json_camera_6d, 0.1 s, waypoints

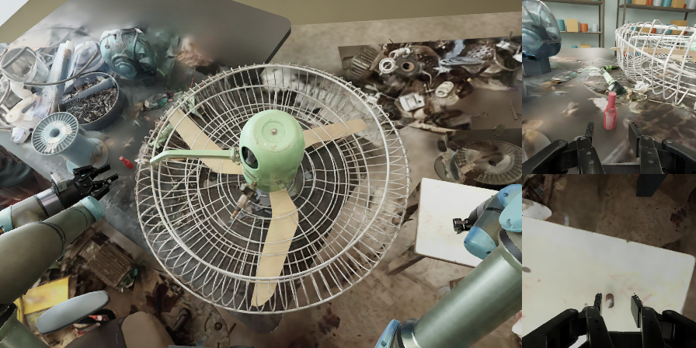R 661 181 1126, 13 39 91, -99 1 13, 40. L -490 -5 1142, 70 -46 55, 69 62 -37, 46. Camera 1021, -13 -39 -91
{"right": {"position": [0.661, 0.181, 1.126], "rotation": [-0.048, 0.920, -0.388, -0.991, 0.006, 0.135], "gripper": 0.040}, "left": {"position": [-0.490, -0.005, 1.142], "rotation": [0.168, -0.636, -0.753, 0.693, 0.620, -0.368], "gripper": 0.046}}

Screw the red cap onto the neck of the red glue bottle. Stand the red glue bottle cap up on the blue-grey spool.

{"right": {"position": [0.667, 0.180, 1.136], "rotation": [-0.048, 0.920, -0.389, -0.991, 0.006, 0.135], "gripper": 0.040}, "left": {"position": [-0.480, -0.013, 1.148], "rotation": [0.170, -0.635, -0.754, 0.694, 0.620, -0.366], "gripper": 0.046}}
